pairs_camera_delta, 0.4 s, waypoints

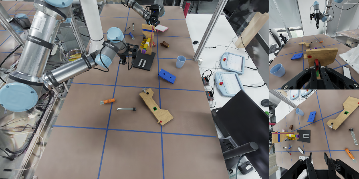R -58 -212 962, 12 16 98, -25 96 -13, 49. L 151 -559 1280, -25 96 -8, -95 -23 22, 11. Camera 1008, 0 -58 -82

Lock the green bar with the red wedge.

R: position x=+0 y=+0 z=+0 grip=-1 | L: position x=+0 y=+7 z=+11 rotation rx=+0.1 ry=-0.2 rz=+0.3 grip=-11
